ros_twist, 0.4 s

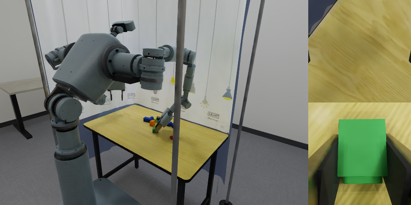R 403 -69 20, -34 46 -82, 80 60 0, 31. L 448 423 145, -1 1 -100, 68 -74 -1, 88. Camera -547 -847 686, 72 60 -34, 64 -77 0

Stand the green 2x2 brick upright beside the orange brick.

right_twist: {linear: {x: 0.007, y: -0.006, z: 0.044}, angular: {x: -0.16, y: 0.29, z: -0.65}}
right_gripper: {position: 0.024}
left_twist: {linear: {x: 0.000, y: 0.000, z: 0.000}, angular: {x: 0.00, y: 0.00, z: 0.00}}
left_gripper: {position: 0.087}
